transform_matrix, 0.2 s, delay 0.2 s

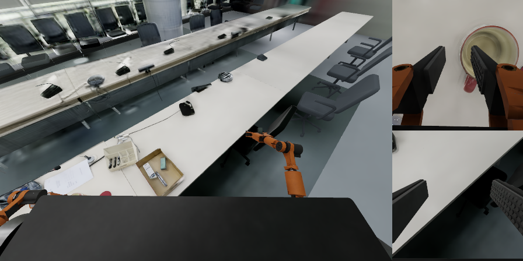R 625 -395 297, 76 1 -65, -2 -100 -3, 73. L 197 831 117, 9 22 -97, 60 -79 -13, 33. Base. Camera 58 0 1043, 61 0 -79, 1 -100 0
right matrix: 0.654 -0.016 0.756 0.625 -0.033 -0.999 0.007 -0.395 0.756 -0.030 -0.654 0.297; gripper: 0.073
left matrix: 0.794 0.602 0.090 0.197 0.573 -0.788 0.225 0.831 0.206 -0.127 -0.970 0.117; gripper: 0.033
base: 0.000 0.000 0.000

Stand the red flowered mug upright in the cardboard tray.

left matrix: 0.794 0.602 0.090 0.197 0.573 -0.788 0.225 0.830 0.206 -0.127 -0.970 0.090; gripper: 0.030
